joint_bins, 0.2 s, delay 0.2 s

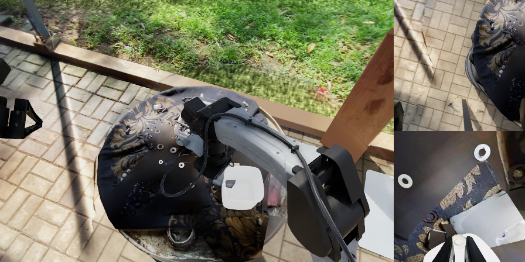R joints 40 125 103 -71 0 -18, 316 -49 53, -3 -3 -100, 84 -54 -1, 12. L joints 12 76 98 -83 6 10, 275 351 306, 49 0 -87, 0 -100 0, 98. Camera 19 -24 696, 55 4 -83, 8 -100 0

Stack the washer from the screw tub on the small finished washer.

136 127 124 130 129 144 15 128 128 128 128 128 128 255
